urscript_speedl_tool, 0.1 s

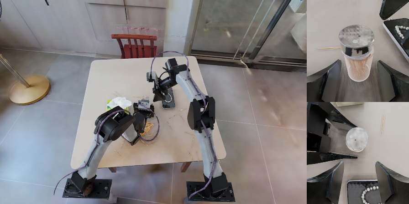R 10 774 575, -77 63 -5, -3 5 100, 57. L -38 842 561, 17 -1 99, 99 1 -17, 64. Camera 869, 0 82 57, 100 -1 0

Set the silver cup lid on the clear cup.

speedl(in_tool([-0.022, 0.013, -0.109, -0.04, 0.02, -0.02]), a=5) # right
rq_move(86) # right
speedl(in_tool([0.023, -0.002, -0.055, 0.00, -0.09, -0.01]), a=5) # left
rq_move(69) # left
